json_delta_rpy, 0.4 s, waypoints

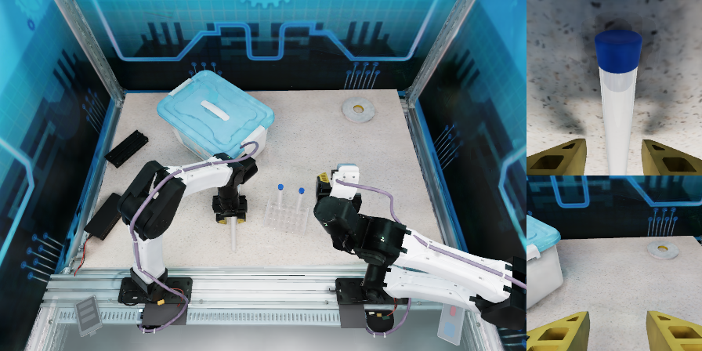R 223 -171 269, 97 -1 -25, 0 -100 1, 34. L 208 100 19, -23 -1 -97, 6 -100 0, 33. Camera -169 0 953, 50 0 -87, 0 -100 0

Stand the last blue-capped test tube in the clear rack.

{"right": {"position": {"x": 0.0, "y": 0.0, "z": 0.1}, "grip": 0.37}, "left": {"position": {"x": -0.7, "y": -1.6, "z": -4.1}, "rotation": {"roll": -0.2, "pitch": -0.5, "yaw": 0.6}, "grip": 0.37}}
